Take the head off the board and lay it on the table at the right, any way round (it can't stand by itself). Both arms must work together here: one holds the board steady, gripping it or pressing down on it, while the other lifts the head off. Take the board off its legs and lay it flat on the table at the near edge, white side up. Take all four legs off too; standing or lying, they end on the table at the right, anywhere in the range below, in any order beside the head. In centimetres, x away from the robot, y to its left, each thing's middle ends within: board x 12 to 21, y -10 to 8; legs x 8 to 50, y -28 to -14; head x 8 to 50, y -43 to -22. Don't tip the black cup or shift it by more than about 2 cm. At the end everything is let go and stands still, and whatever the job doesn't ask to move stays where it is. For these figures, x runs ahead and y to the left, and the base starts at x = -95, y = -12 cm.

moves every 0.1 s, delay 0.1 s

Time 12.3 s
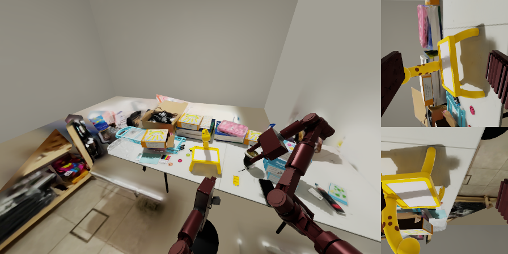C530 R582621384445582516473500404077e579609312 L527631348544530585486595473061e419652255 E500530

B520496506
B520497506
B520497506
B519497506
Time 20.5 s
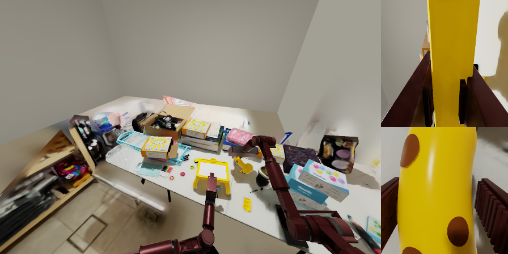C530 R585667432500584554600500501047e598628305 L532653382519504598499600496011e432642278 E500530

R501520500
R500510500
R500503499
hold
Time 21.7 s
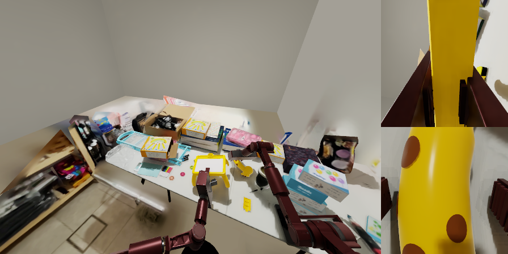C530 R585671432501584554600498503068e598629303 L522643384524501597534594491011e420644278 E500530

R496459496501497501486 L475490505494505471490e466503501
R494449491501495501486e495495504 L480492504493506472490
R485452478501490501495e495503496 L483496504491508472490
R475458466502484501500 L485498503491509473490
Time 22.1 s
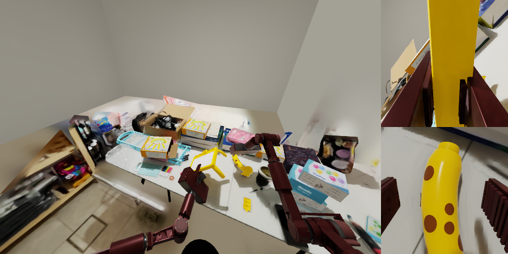C530 R583651428495583556599498511057e598629304 L515640386533499594570567476011e405646277 E500530

R473463461502482502500 L488499502490510474490
R474465460502482502500 L488502503489512476490
R474465460502482502500 L489503502488515479490
R472464460502482502500 L490504501487518481490
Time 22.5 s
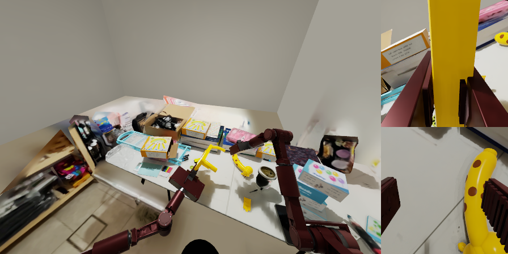C530 R569636410477581554592500539057e599632301 L510641386550500586582531452011e393646275 E500530

R473464460502482501500 L492505502487519483490
R474464461502482501500 L495502501491516487490
R485479478501489501500e492498503 L495503501495510493490
R484478478501489501500e489496504 L496505501496507497490
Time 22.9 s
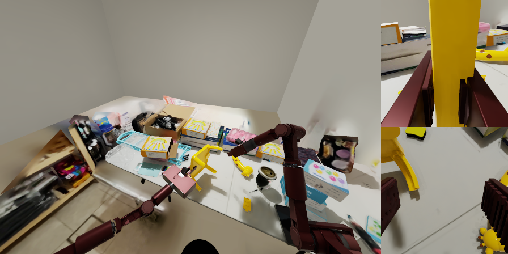C530 R561622396464579549581500559057e598631301 L507642387568499573573504432011e382642277 E500530

R474468465501484502500 L497502501497507496490
R465474485502481502500 L498500501499504498490
R462487511502481502500 L497498503
R472495516501488502500 Le497496504
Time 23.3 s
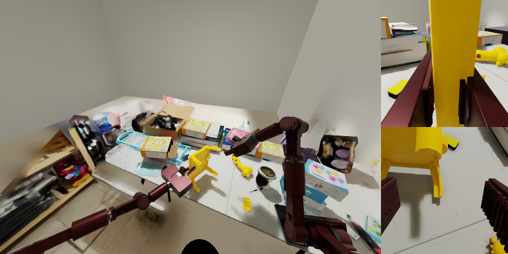C530 R548614390451578539563500578057e594628305 L506643387573500568568500427011e375636284 E500530

R482499515501493501500 Le497495505
R492500508501497500500
R497500502
hold
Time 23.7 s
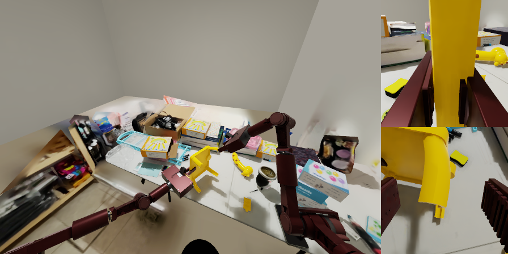C530 R543614394448577537558500582057e592624308 L507644386573500568568499427011e375635284 E500530

hold
hold
hold
hold
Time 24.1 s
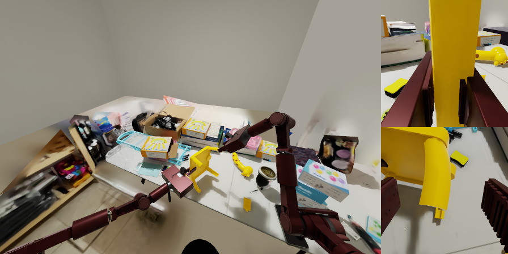C530 R543614394448577537558500581057e592625307 L507644386573500568568499427011e375635284 E500530

R494506501
R487513501
R484518503
R485519505499501500500
R489515505
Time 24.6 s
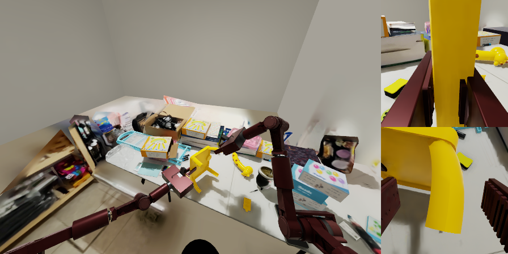C530 R538619395448577537558500581057e590626306 L507644386573500568568499427011e375635284 E500530

R491512505
R496506503500500500460e492502497
R499502500500500500460e493501498
R499500500500500500466
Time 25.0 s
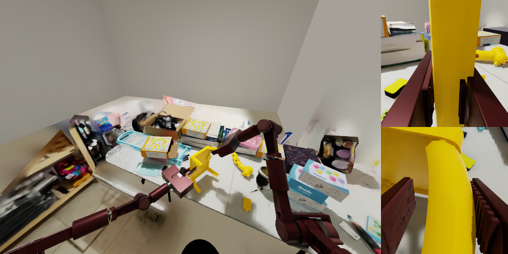C530 R535623397448577538559500581029e587628304 L507643386573500568568500427011e375635284 E500530

R500500500500500500473
R500500500500500500473
R500500500500500500473
R507500491
R515500483
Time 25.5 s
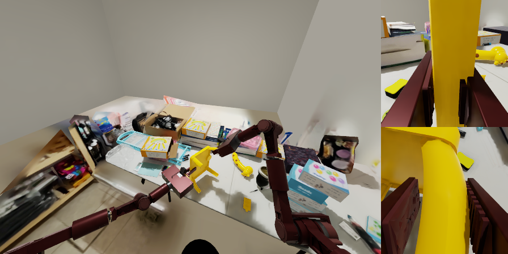C530 R536622396448576539560500580029e588629303 L508643385574500568568501426011e375635284 E500530

R520500479
R523501476
R520515467501500501490 L499500502499500499487
R517528458502501503490 L498500503500500499488
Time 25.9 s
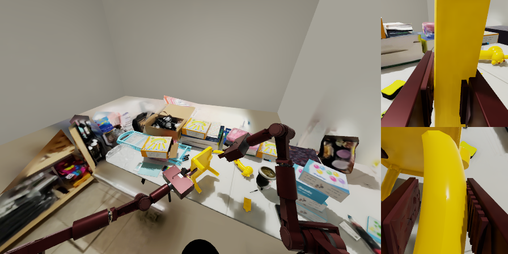C530 R544624385447576539559500581028e591636294 L506644387573500568568499427011e375635285 E500530

R510540459503502504490 L500500500500500500489
R503548459504503505490 L500500500500500501489
R501552458503503505490 L501500500500500500489
R501551458503503505490
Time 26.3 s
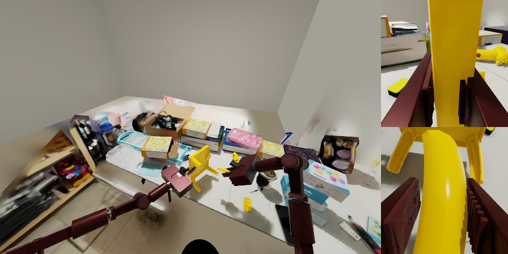C530 R546643367444570544562500579028e594651267 L506644387573501568568500427011e375635285 E500530

R501551458504503505490
R501552459503503505490
R501550473501503503490
R501545489
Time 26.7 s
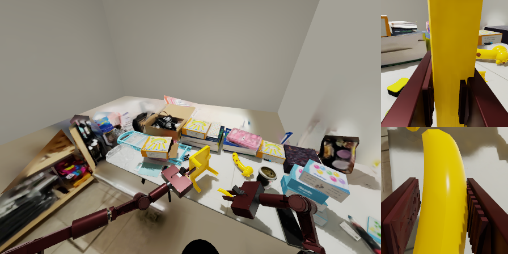C530 R546661353442564550564500576028e594658238 L506644387573500568568500427011e375635285 E500530

R501534495
R501522498
R500511500
R500503501
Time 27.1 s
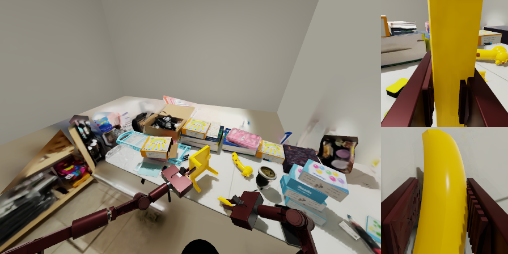C530 R547674351442564550566500576028e594658228 L506644387573500568568500427011e375635285 E500530

hold
hold
R500500500501500500515
R501500500501500500515
R501500500500500500509
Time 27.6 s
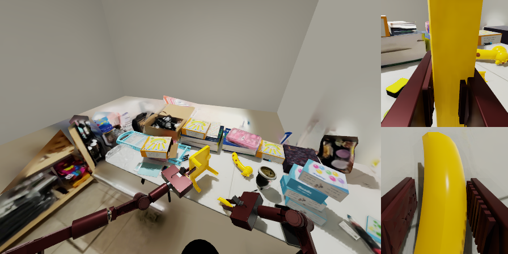C530 R547674352442564551566499575038e594658227 L506644387573500568568500427011e375635285 E500530

hold
hold
hold
R500486500
R499472500
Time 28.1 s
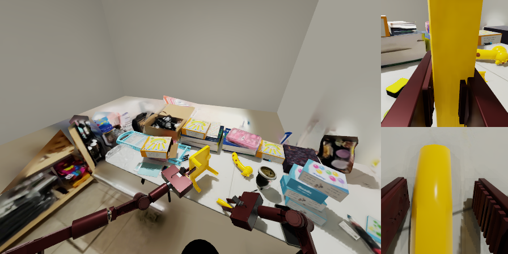C530 R547673351442564551565500576043e594658229 L506644387573500568568500427011e375635285 E500530

R490455504499502499512
R482444507498505498512
R474439510498506497500
R470441511497507497500
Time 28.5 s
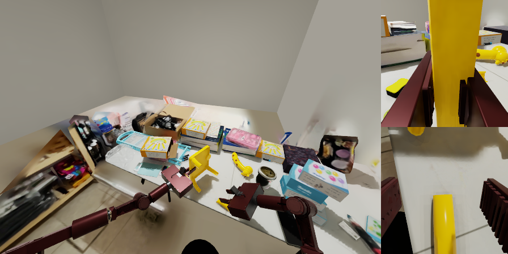C530 R542654353446566551569501572055e589657241 L506644387573500568568500427011e375635285 E500530

R467440511497508496500
R468441510498508496500
R469441510497508496500e472472567
R467440510497508497500e474463570
